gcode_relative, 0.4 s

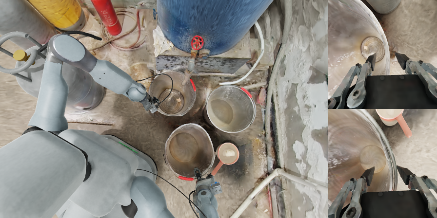R 136 -486 271, 25 6 -97, -64 -74 -21, 65. L 385 -29 270, 9 -28 -96, -86 47 -22, 55. Camera 225 -186 1325, 16 9 -98, 49 -87 0

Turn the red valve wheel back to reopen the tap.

T1 G91 G1 X7.8 Y6.4 Z76.0 A-1.2 B-1.2 C1.9 S66.3
T2 G91 G1 X-4.2 Y32.0 Z72.8 A0.0 B0.0 C0.2 S55.5
